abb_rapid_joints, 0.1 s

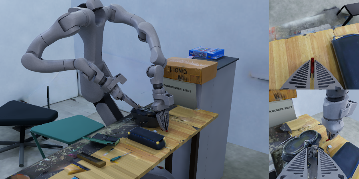R joints -140 -24 3 -154 3 -46 18, 314 -122 150, 63 39 -67, 54 -84 1, 32. L joints 8 -11 119 -49 -134 38 35, 505 -143 42, 23 -11 -97, -52 -85 -2, 9. Camera 882 -1666 849, -33 88 -34, 94 35 0
T_ROB_R: MoveAbsJ [-140.2,-23.6,3.2,-153.8,3.4,-46.4,18.0], vmax, fine, tool0;
T_ROB_R: g_MoveTo 31.8;
T_ROB_L: MoveAbsJ [8.3,-11.2,118.8,-48.7,-134.4,38.3,35.3], vmax, fine, tool0;
T_ROB_L: g_MoveTo 8.6;

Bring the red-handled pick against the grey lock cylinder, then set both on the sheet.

T_ROB_R: MoveAbsJ [-140.0,-23.7,2.9,-153.9,3.4,-47.0,18.0], vmax, fine, tool0;
T_ROB_R: g_MoveTo 0.0;
T_ROB_L: MoveAbsJ [9.0,-11.6,119.5,-47.1,-133.7,38.7,34.9], vmax, fine, tool0;
T_ROB_L: g_MoveTo 0.0;
